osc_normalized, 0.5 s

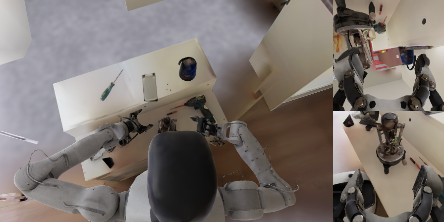R 340 -104 164, 25 91 -34, 97 -26 0, 94. L 397 119 159, 49 -66 -58, 85 50 15, 92. Camera 70 16 1243, 32 -1 -95, -4 -100 -1

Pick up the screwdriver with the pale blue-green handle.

[0.000, 0.000, 0.000, 0.000, 0.000, 0.000, -0.54, 0.175, 0.209, 0.127, 0.148, 0.032, 0.531, -0.55]
